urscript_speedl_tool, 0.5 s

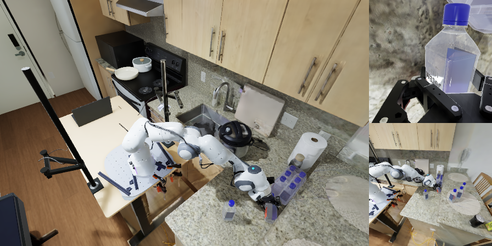R 541 1166 525, 44 87 -22, 82 -49 -28, 73. Camera 1353, 0 66 75, 100 0 0

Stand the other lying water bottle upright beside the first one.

speedl(in_tool([0.001, 0.000, -0.001, 0.00, 0.00, 0.00]), a=5)
rq_move(161)
